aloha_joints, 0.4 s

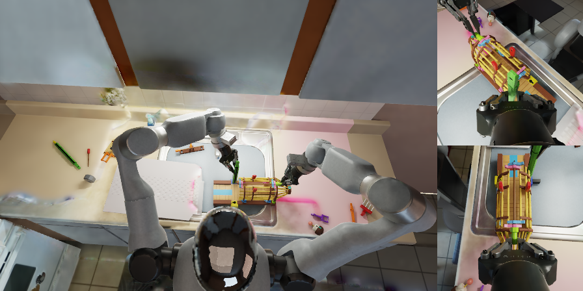R joints -93 -55 36 109 65 -2 -50, 383 -257 141, -2 26 -96, 100 6 0, 13. L joints 126 75 -73 -81 -69 -7 65, 422 -45 154, -31 -39 -87, -77 64 -1, 19. Camera -95 11 1228, 52 3 -85, 6 -100 1
[2.191, 1.303, -1.283, -1.419, -1.211, -0.125, 1.136, 0.19, -1.617, -0.958, 0.625, 1.908, 1.143, -0.042, -0.880, 0.12]

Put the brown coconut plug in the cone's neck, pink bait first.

[2.191, 1.303, -1.283, -1.419, -1.211, -0.125, 1.135, 0.00, -1.615, -0.958, 0.626, 1.907, 1.142, -0.042, -0.882, 0.30]
